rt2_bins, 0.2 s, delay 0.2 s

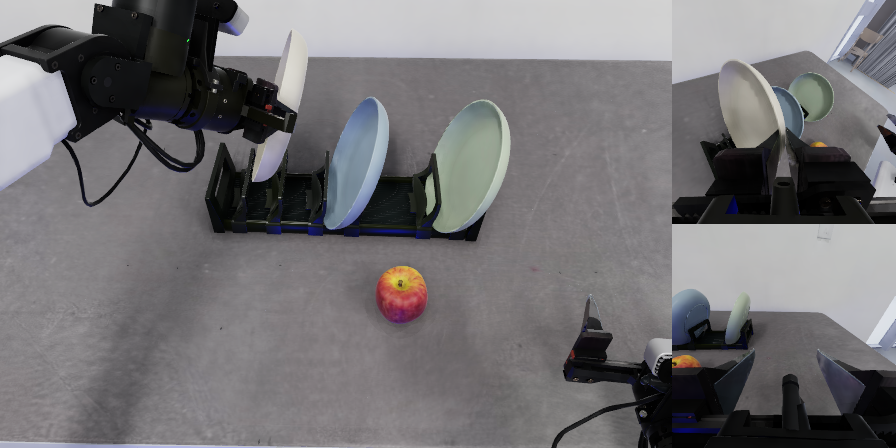R 239 -311 144, 98 -12 -17, -11 -99 3, 85. L 419 64 249, 52 -60 -62, -63 -75 20, 5. Camera -21 0 622, 61 1 -79, 2 -100 0

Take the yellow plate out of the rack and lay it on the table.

0 128 128 128 128 128 128 0 128 128 128 129 128 128 255
